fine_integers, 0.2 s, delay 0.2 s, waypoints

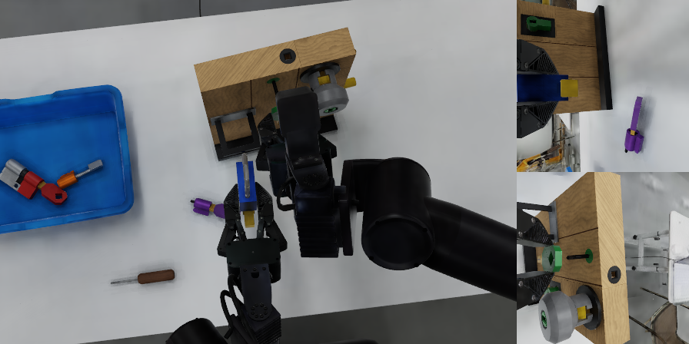R 504 -30 271, 68 4 -74, 7 -100 1, 30. L 429 34 136, 87 -1 -49, 3 100 2, 28. Camera 233 38 1178, 22 -2 -98, -11 -99 0
50439,-3010,27071,-29068,-989,-11363,2952,42918,3426,13564,373,20823,20,2795

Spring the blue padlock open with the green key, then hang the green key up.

50886,-3014,27021,-29074,-968,-11370,40,44264,3512,13658,345,20798,24,0
